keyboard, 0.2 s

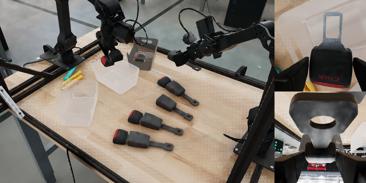R 181 572 901, -52 61 59, -75 0 -67, 50. L -121 578 895, -7 98 18, 46 19 -87, 52. Camera 705, 0 65 76, 100 0 0

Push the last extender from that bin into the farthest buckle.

R> a1 r2 w1 x41 L> k1 e16 j3 x40
